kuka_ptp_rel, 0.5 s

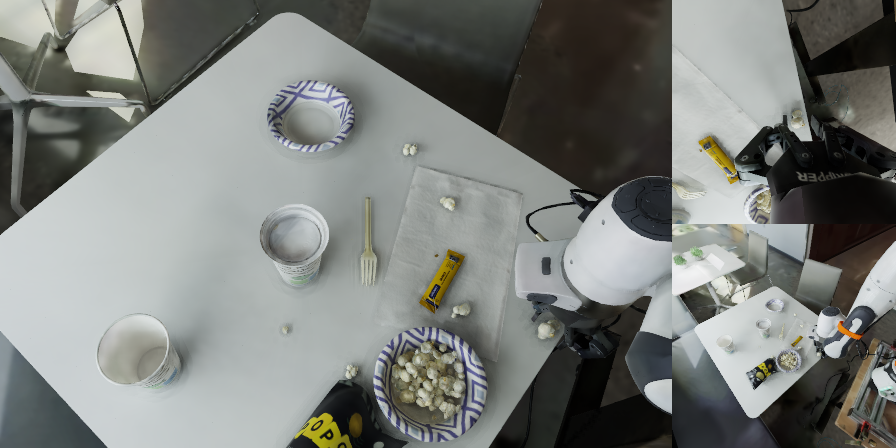R joints 21 17 -7 -158 15 169 -67, 343 57 19, -10 -4 -99, -90 43 8, 47. Camera 503 401 765, 23 -39 -89, -86 -51 1

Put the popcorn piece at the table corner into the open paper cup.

PTP_REL {A1 -0.10, A2 0.20, A3 0.08, A4 0.18, A5 -0.05, A6 -0.06, A7 0.07}
GRIP(7.8)
